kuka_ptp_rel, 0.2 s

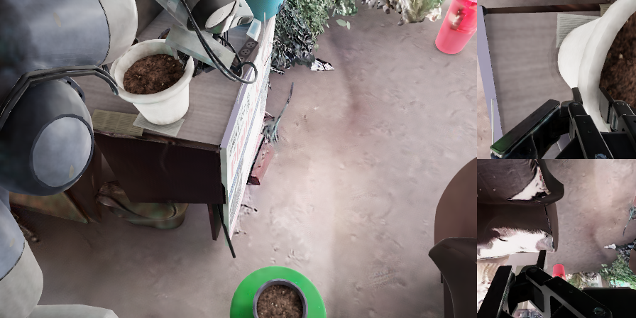R joints -3 -64 -8 -160 -3 126 -7, 348 -389 578, 49 0 -87, 1 100 1, 88. L joints 25 20 -29 -97 32 108 -24, 631 407 439, -5 35 -94, -14 92 35, 24. Camera 48 36 1111, 49 21 -84, 39 -92 0

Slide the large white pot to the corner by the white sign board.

L: PTP_REL {A1 -2.34, A2 1.30, A3 -0.04, A4 1.98, A5 -0.02, A6 -1.60, A7 -1.59}
L: GRIP(0.3)
